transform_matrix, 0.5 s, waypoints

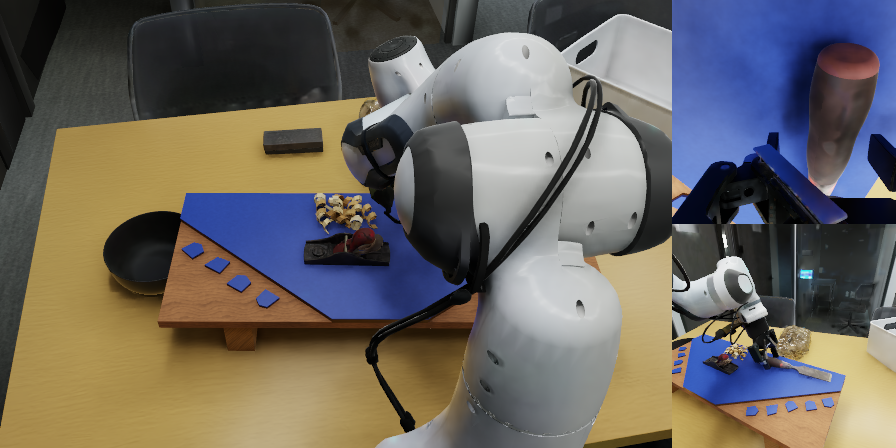R 545 -109 120, 1 -34 -94, 100 1 0, 68. Camera -253 185 920, 70 -9 -71, -13 -99 0
matrix: -0.007 1.000 0.005 0.545 0.941 0.009 -0.339 -0.109 -0.339 0.003 -0.941 0.120; gripper: 0.068

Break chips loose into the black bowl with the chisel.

matrix: -0.007 1.000 0.004 0.548 0.940 0.008 -0.340 -0.108 -0.340 0.002 -0.940 0.119
